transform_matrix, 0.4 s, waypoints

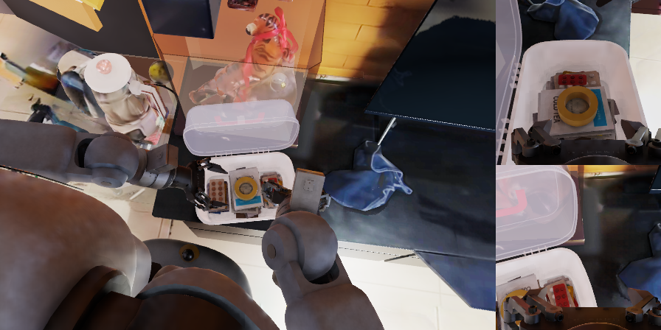R 299 -292 205, 56 2 -83, 3 -100 0, 94. L 279 -134 120, 19 -65 -73, -96 -28 1, 82. Camera 60 -241 908, 35 8 -93, 23 -97 0
right matrix: 0.825 0.028 0.565 0.299 0.021 -1.000 0.019 -0.292 0.565 -0.004 -0.825 0.205; gripper: 0.094
left matrix: 0.214 -0.959 0.186 0.279 -0.701 -0.284 -0.655 -0.134 0.680 0.010 -0.733 0.120; gripper: 0.082

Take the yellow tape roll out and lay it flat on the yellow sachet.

right matrix: 0.828 0.030 0.559 0.297 0.024 -1.000 0.017 -0.291 0.560 -0.001 -0.829 0.203; gripper: 0.095
left matrix: 0.235 -0.949 0.211 0.289 -0.705 -0.316 -0.635 -0.139 0.669 0.000 -0.743 0.126; gripper: 0.083
